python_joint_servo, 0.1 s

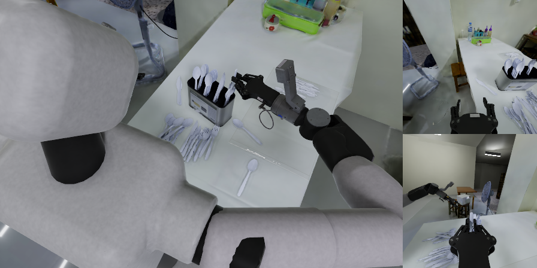R joints 70 61 -97 -88 78 -25 43, 471 -79 275, 28 96 -3, 96 -28 2, 10. L joints 8 18 -19 -116 2 53 -43, 465 314 146, 77 -24 -59, -28 -96 3, 70. Camera -64 -215 839, 47 22 -85, 43 -90 0
right.servo_j([1.218, 1.069, -1.689, -1.533, 1.369, -0.438, 0.743])
right.gripper.move(0.010)
left.servo_j([0.139, 0.317, -0.340, -2.018, 0.036, 0.926, -0.743])
left.gripper.move(0.070)

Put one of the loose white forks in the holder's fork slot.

right.servo_j([1.183, 0.999, -1.691, -1.476, 1.383, -0.467, 0.724])
right.gripper.move(0.000)
